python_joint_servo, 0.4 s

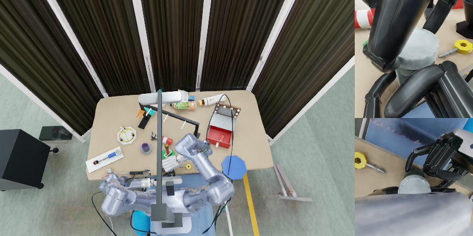R joints 116 -102 -60 -95 -77 92 -21, 219 5 74, 0 0 -100, -42 91 0, 52, tips -13 86 137, -25 125 153, -27 73 96, -43 81 86, -57 79 69. L joints -33 -121 16 -34 137 87 92, 212 11 24, 77 -45 -46, -50 -86 0, 49, tips 23 81 131, 44 119 146, 37 72 85, 53 78 76, 67 77 62. Camera -114 -38 1331, 48 -2 -88, -6 -100 -1
right.servo_j([2.031, -1.778, -1.049, -1.660, -1.341, 1.613, -0.361])
right.gripper.move(0.052)
right.move_thumb(-0.013, 0.086, 0.137)
right.move_index(-0.025, 0.125, 0.153)
right.move_middle(-0.027, 0.073, 0.096)
right.move_ring(-0.043, 0.081, 0.086)
right.move_little(-0.057, 0.079, 0.069)
left.servo_j([-0.579, -2.115, 0.288, -0.587, 2.387, 1.510, 1.611])
left.gripper.move(0.049)
left.move_thumb(0.023, 0.081, 0.131)
left.move_index(0.044, 0.119, 0.146)
left.move_middle(0.037, 0.072, 0.085)
left.move_ring(0.053, 0.078, 0.076)
left.move_little(0.067, 0.077, 0.062)

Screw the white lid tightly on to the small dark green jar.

right.servo_j([2.015, -1.797, -1.040, -1.637, -1.331, 1.602, -0.363])
right.gripper.move(0.003)
right.move_thumb(-0.013, 0.086, 0.138)
right.move_index(-0.025, 0.124, 0.153)
left.gripper.move(0.000)
left.move_thumb(0.023, 0.080, 0.131)
